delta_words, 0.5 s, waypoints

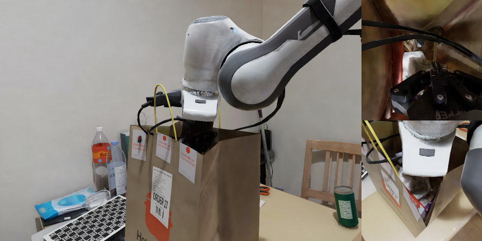R 21 201 594, -11 93 35, 77 -15 63, 5. Camera 491, -1 15 99, 100 4 0

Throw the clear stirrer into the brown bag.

R left 12 down 13 near 1 tipaway 1 cw 2 tipleft 3 open 16
